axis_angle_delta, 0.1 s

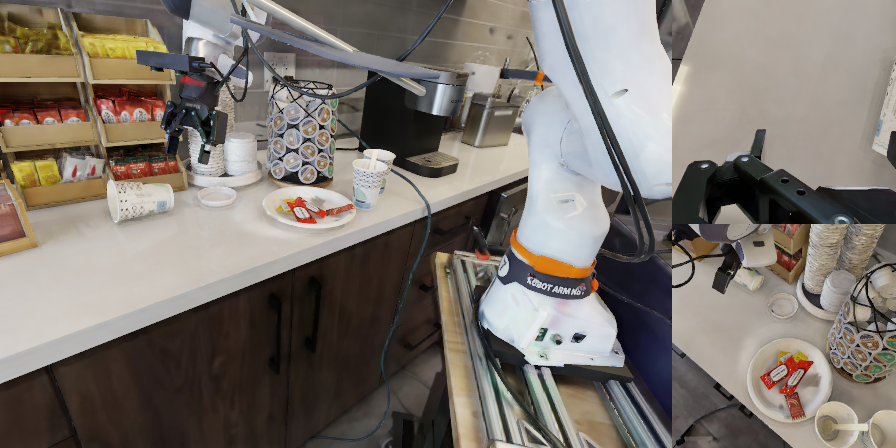R 660 -83 149, 10 38 -92, 94 -33 -3, 88. Camera 267 536 397, 12 -88 -47, -98 -18 9

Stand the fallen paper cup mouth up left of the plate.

position: 6.4 -4.0 -0.9; rotation: -0.38 0.26 -0.89 15.4
